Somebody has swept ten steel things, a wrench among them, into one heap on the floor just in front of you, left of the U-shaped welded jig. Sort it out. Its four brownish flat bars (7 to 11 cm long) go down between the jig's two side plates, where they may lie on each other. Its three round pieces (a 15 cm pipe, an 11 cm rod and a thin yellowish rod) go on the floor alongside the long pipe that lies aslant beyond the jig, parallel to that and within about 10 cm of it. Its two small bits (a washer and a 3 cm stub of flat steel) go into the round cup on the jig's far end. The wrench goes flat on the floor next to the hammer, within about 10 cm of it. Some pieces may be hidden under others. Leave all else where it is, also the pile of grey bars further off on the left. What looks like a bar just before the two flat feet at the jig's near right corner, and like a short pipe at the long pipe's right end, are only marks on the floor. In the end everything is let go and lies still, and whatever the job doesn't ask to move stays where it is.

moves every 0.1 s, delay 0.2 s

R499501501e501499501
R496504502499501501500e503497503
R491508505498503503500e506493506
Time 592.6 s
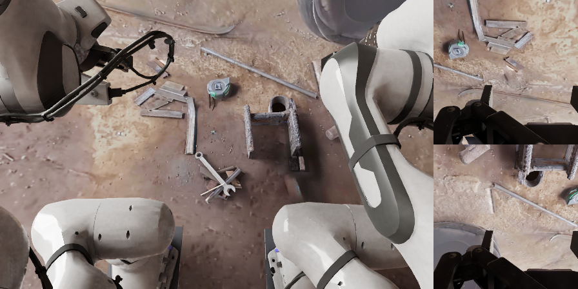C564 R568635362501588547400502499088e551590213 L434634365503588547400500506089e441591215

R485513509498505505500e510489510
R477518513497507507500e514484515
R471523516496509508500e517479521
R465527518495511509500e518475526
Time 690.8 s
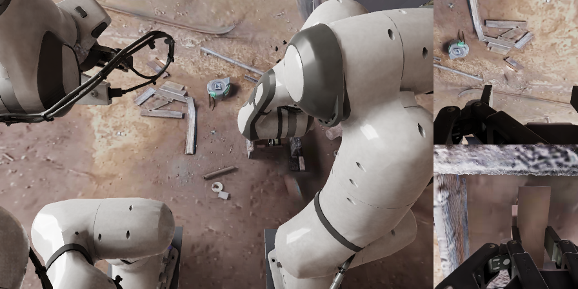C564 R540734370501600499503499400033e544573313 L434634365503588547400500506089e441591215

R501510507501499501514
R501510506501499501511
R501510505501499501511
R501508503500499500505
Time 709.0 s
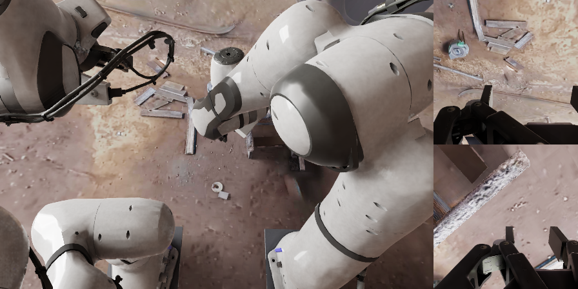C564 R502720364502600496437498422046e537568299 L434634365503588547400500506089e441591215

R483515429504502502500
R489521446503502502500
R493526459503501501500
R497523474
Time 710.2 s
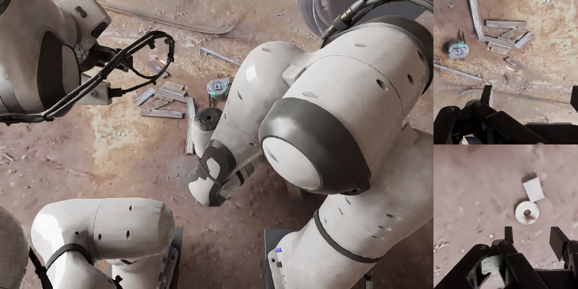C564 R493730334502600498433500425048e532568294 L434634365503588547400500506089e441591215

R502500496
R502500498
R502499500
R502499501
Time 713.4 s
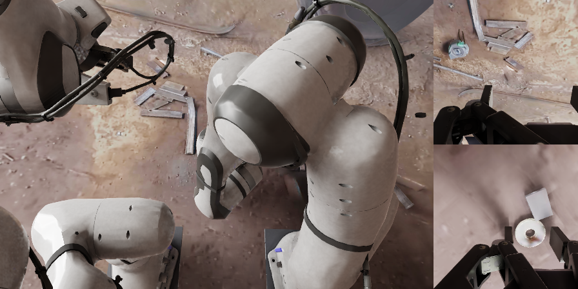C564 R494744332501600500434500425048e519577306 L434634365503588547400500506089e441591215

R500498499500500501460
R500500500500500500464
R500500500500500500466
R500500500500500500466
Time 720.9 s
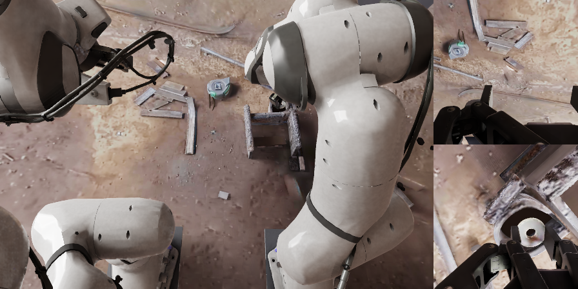C564 R550728404500600499432500427034e540580323 L434634365503588547400500506089e441591215

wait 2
R500501499
R500503500
R500505500
R500507500
R501508500
R501508500
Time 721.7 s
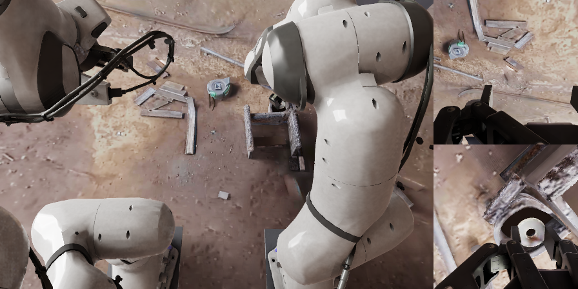C564 R550729404500600499432500427034e540581324 L434634365503588547400500506089e441591215

R501507501
R500506501
R500505501
R500503501
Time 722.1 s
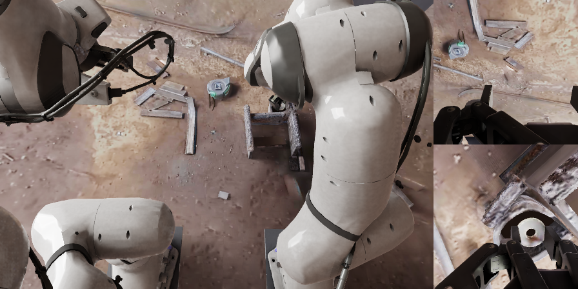C564 R550731404500600499432500427034e539582325 L434634365503588547400500506089e441591215

R500502501500499500514
R500501501500499500506
R500501501500500500506
R500501500
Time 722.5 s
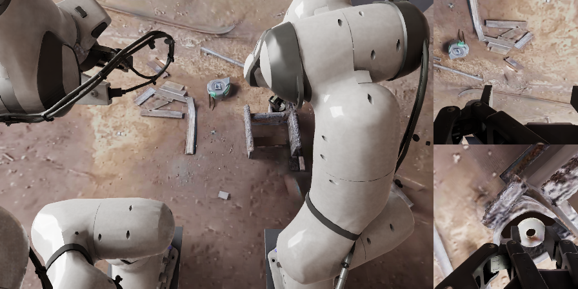C564 R550732404500600499432500427037e539582325 L434634365503588547400500506089e441591215

hold
hold
hold
hold
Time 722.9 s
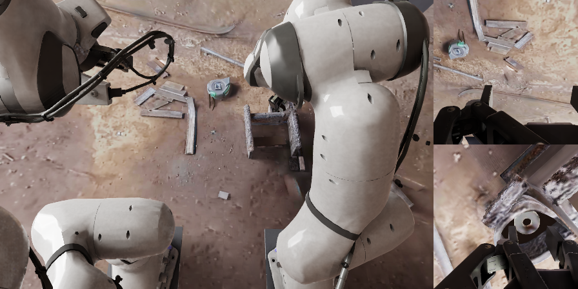C564 R550732404500600499432500427040e539582326 L434634365503588547400500506089e441591215

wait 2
R500495500
R500491500
R500485500
R500480500
R500468498
R500458496500499500500
R493452484499496500500
R486450472498495500500
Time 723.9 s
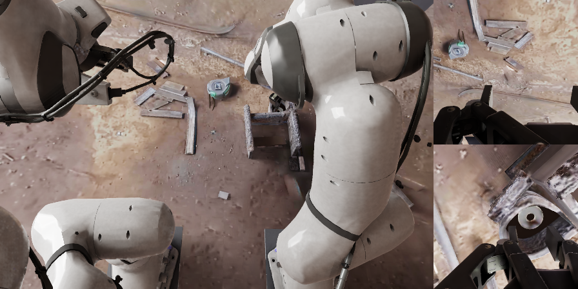C564 R550729406500600501432501427040e540581324 L434634365503588547400500506089e441591215

R474461449497494499500
R464473431497493499500
R456484417497492500500
R453490411498492500500
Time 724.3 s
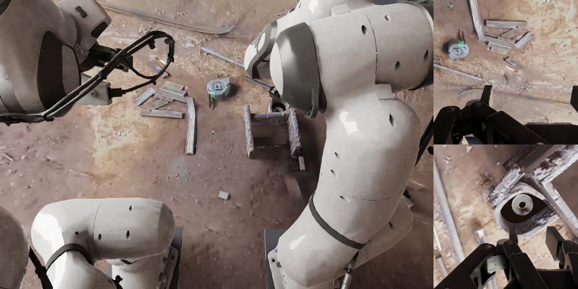C564 R547718403500600502437502423040e542575315 L434634365503588547400500506089e441591215

R453492411499492500500
R453492412500492500500
R453493414501492501500
R453494415501492501500
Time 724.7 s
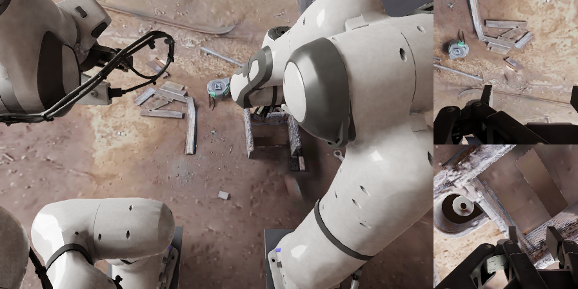C564 R532717381501600499444500417040e543568303 L434634365503588547400500506089e441591215

R454496415501492501500
R455498416501492501500
R456501418502491501500
R457503420502491501500
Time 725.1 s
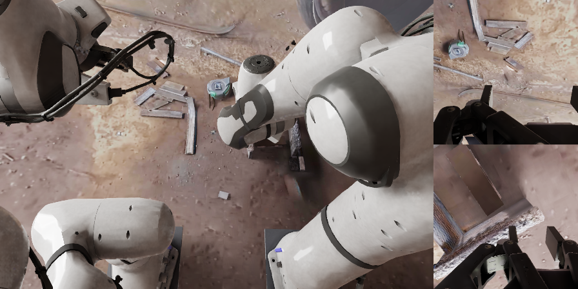C564 R517718359501600498452499412040e546565292 L434634365503588547400500506089e441591215

R463511428502492501500
R468519437501493500500
R478525452501494500500
R484529463500496500500
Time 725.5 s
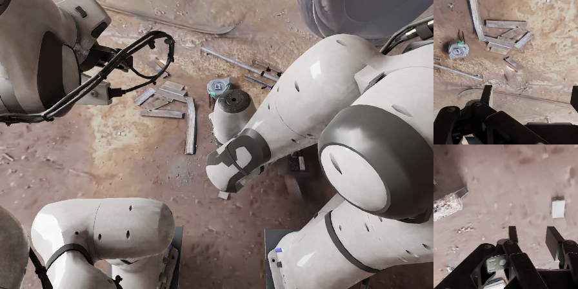C564 R503721337500600500461500408040e545564286 L434634365503588547400500506089e441591215

R491527475
R495523483499499499500
R498515489
R499508494
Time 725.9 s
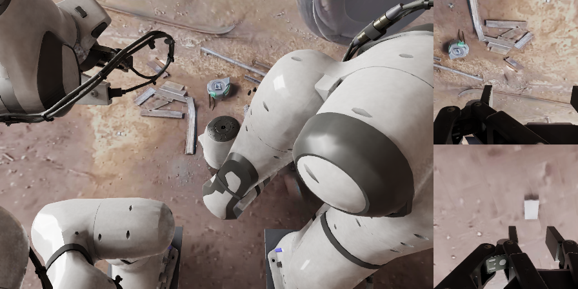C564 R498727327499600501466500406040e538565288 L434634365503588547400500506089e441591215

R498503496
R498501497
R499500496
R499500496
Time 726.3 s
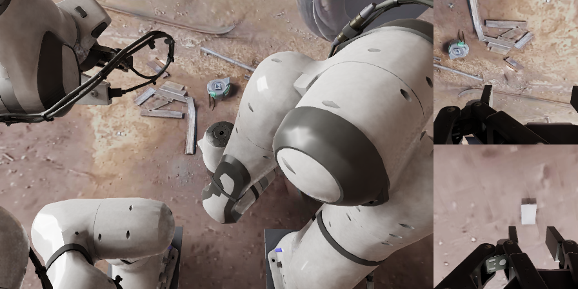C564 R498730326500600500467500406040e534567291 L434634365503588547400500506089e441591215

R499500496
R500500497
R501500498
R502500499
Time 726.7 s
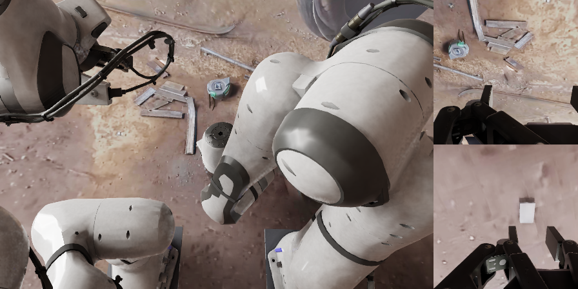C564 R497730326500600500467500406040e534567291 L434634365503588547400500506089e441591215

R503500499
R502500499
R502500499
hold
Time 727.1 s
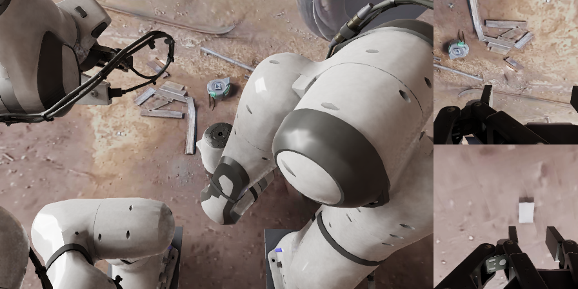C564 R497730325500600500467500406040e534567291 L434634365503588547400500506089e441591215

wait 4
R502506499
R504513498
R504521499
R504527499
R502527501
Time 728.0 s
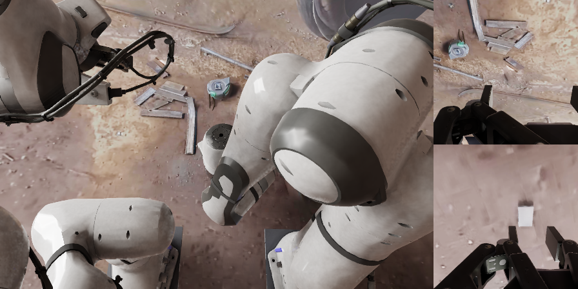C564 R498732325501600500466500406040e533567292 L434634365503588547400500506089e441591215

R501525503
R499521505
R497518506
R497515506
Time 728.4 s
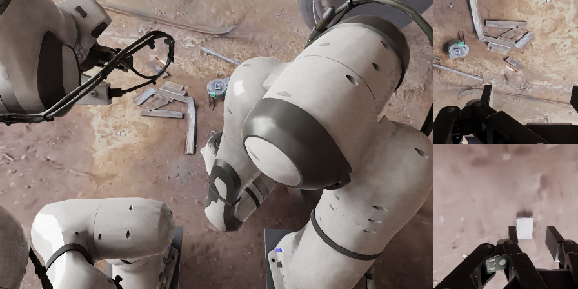C564 R500738323501600500465500406040e526571297 L434634365503588547400500506089e441591215

R496513505
R497512505
R497511505
R497508505
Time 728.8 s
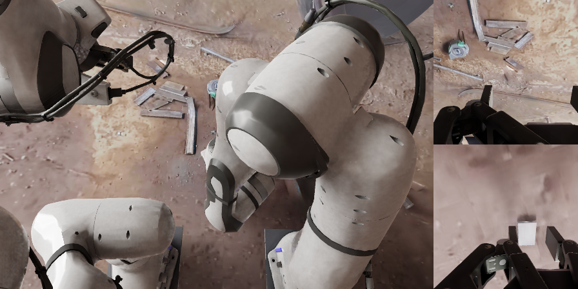C564 R500741323501600500465500406040e522574301 L434634365503588547400500506089e441591215

R497506505
R496504505
R496503505
R497503505
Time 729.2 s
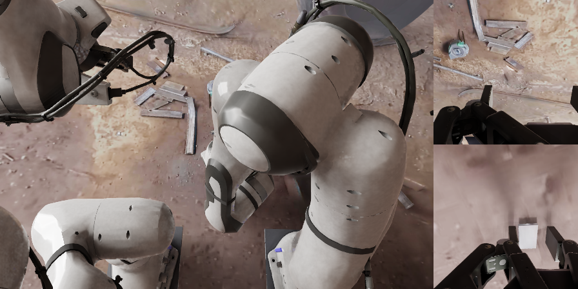C564 R500743323502600500465500406040e520575303 L434634365503588547400500506089e441591215

R497502505
R498502504
R499502503
R499501501500498500460
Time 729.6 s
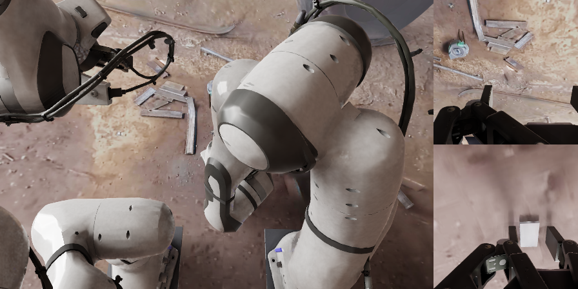C564 R499743324501600500466500406040e520576304 L434634365503588547400500506089e441591215

R500501500500499500460
R500500500500499500463
R500499500500500500473
R500499500500500500482
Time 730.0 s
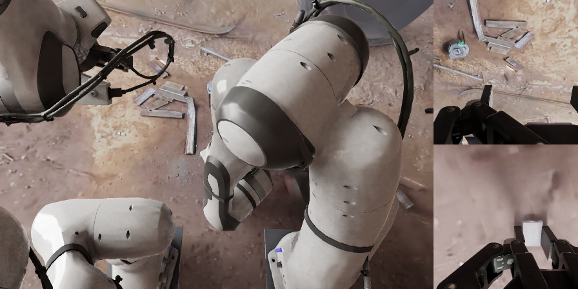C564 R499744325500600500467500406022e520576305 L434634365503588547400500506089e441591215

R500499500500500500484
R500499500500500500484
R500499500500500500484
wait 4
R500495500
R500490500
R500476500
R500463500
R501448499
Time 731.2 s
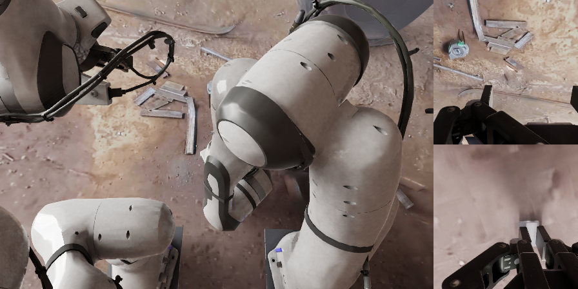C564 R499744325500600500467500405015e521575303 L434634365503588547400500506089e441591215

R501436499
R501440495
R502448492
R504466489
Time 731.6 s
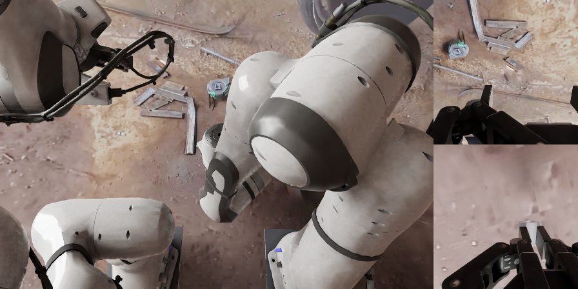C564 R497733328501600500468500405015e530569295 L434634365503588547400500506089e441591215

R506481489
R506491490
R505497491
R504498492
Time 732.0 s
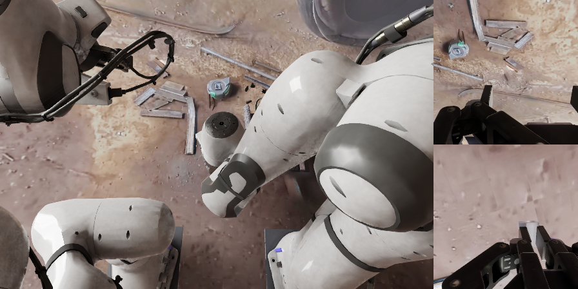C564 R497723328499600501468500405015e543564284 L434634365503588547400500506089e441591215

R503498493
R502498495
R501497497
R501498498
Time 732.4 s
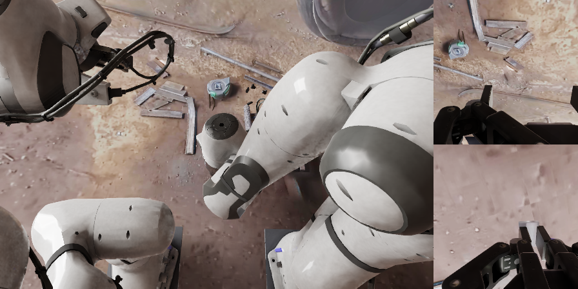C564 R498723326500600500468500405015e545564284 L434634365503588547400500506089e441591215

hold
hold
hold
hold
